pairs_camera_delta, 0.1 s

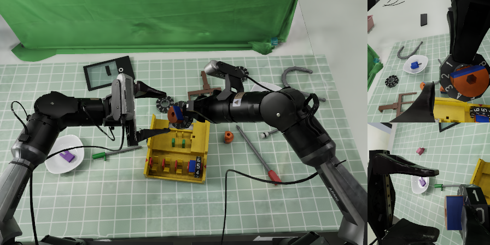R 15 -28 610, -69 1 72, 72 6 69, 16. L -49 -22 604, 92 -2 40, 10 98 -19, 76. Camera 860, 0 -44 -90

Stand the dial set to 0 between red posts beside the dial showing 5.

R: position x=+0 y=+0 z=+0 rotation rx=+0.1 ry=+0.0 rz=+0.0 grip=-16 | L: position x=-9 y=+5 z=+1 rotation rx=-0.5 ry=-0.9 rz=+0.7 grip=+1
